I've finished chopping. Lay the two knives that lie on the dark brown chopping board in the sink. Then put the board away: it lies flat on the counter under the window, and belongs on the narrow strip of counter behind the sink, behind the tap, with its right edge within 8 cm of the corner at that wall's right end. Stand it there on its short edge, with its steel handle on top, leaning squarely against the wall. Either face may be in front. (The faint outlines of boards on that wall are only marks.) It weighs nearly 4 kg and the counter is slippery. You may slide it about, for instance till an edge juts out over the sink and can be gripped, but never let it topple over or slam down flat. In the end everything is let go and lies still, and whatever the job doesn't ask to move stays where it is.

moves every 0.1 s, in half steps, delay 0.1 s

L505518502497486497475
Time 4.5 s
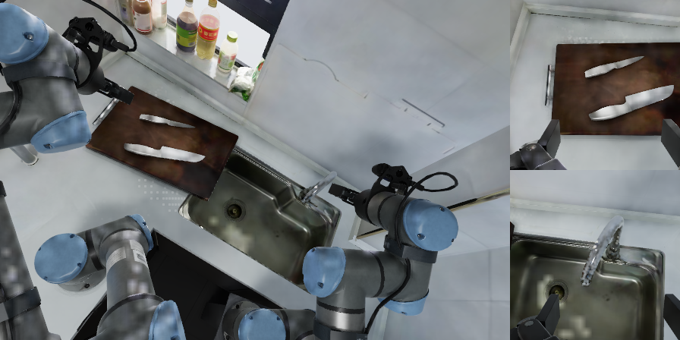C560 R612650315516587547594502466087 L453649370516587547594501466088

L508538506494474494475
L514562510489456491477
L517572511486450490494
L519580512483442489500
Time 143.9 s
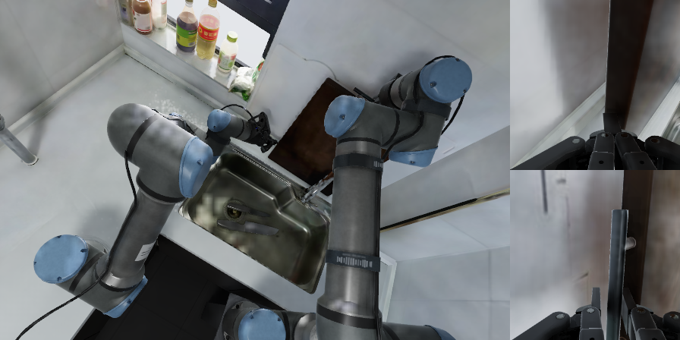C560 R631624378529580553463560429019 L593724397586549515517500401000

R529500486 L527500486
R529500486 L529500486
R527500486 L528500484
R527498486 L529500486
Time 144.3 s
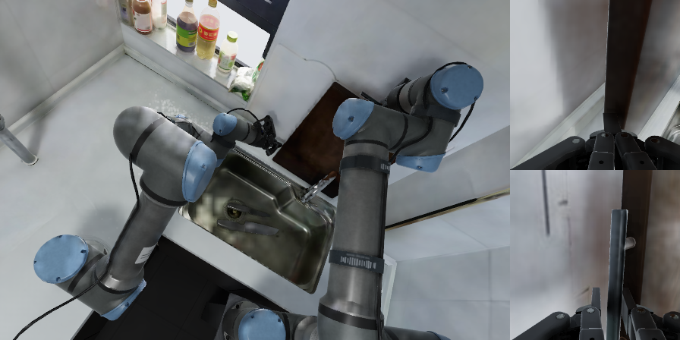C560 R636624376529580553463560429019 L598724394586549515517500401000

R527498486 L528500484
R529498486 L527500486
R529498486 L528500484
R529500486 L529500486
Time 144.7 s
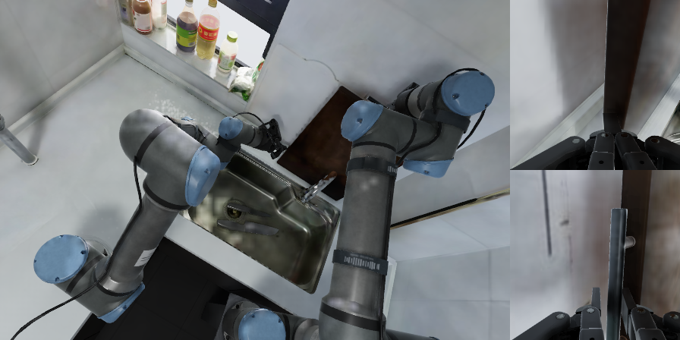C560 R641623373529580553463560429019 L602724391586549515517500401000

R527500486 L529500486
R527500486 L529500486
R527500486 L527500486
R529500486 L528500484
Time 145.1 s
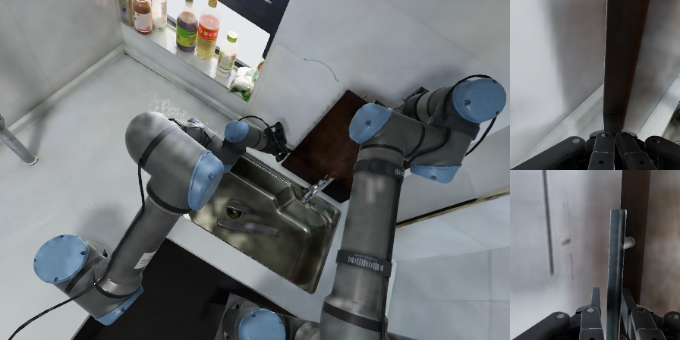C560 R646623371529580553463560429019 L608724389586549515517500401000

R529500486 L526500484
R527500486 L528500484
R527500486 L529500486
R527500486 L529500486
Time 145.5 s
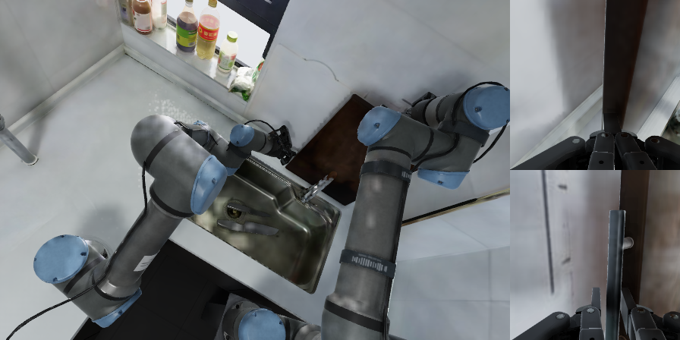C560 R651623368529580553463560429019 L613724386586549515517500401000

R527500486 L527500486
R520498491 L519502489
R513498495 L514502493
R506500500 L506502498
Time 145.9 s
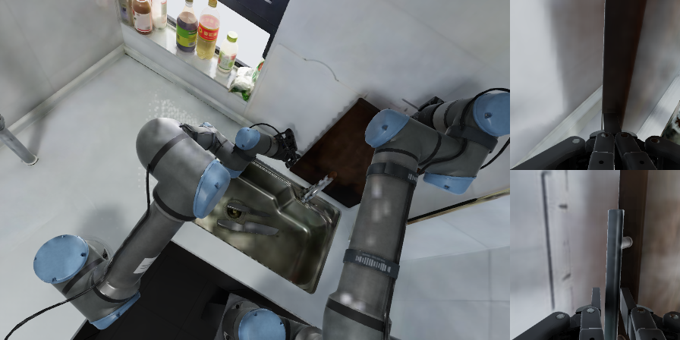C560 R655623366529580553463560429019 L616724384586549515517500401000

hold
hold
hold
L482498502
L465494504
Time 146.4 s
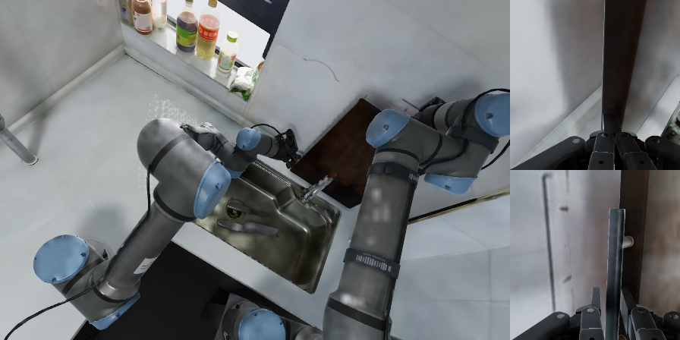C560 R655623366529580553463560429019 L616724383586549514517500401000

R501500502 L439488508
R501498504 L427482510
R506498511 L415472504
R507500514 L411464495
